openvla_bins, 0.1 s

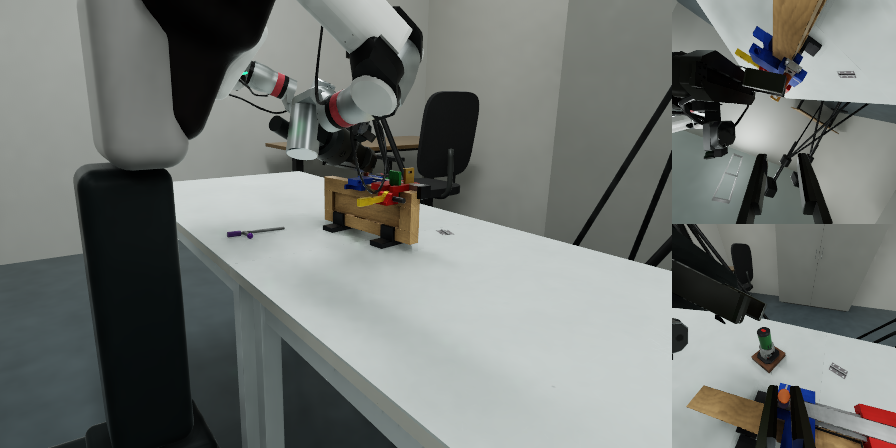R 71 -139 1210, 57 6 82, 80 18 -57, 12. L 79 -229 1258, 43 66 -62, 56 34 76, 27. Camera 328, 0 -97 -25

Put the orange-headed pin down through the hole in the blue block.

128 128 128 128 128 128 137 128 128 128 128 128 128 134
